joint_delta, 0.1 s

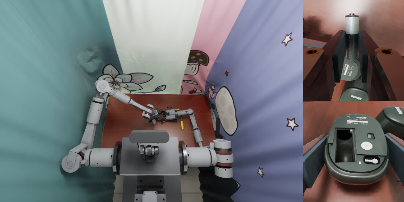R joints 111 -80 -103 -71 80 82 -87, 408 -40 24, 0 92 -40, 100 0 0, 57. L joints -27 105 -156 104 71 51 55, 346 -22 77, 2 -8 -100, -29 95 -8, 13. Camera -102 -19 1346, 46 1 -89, 0 -100 -1

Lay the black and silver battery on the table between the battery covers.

R500500500500500500500459 L488495476432444538604487
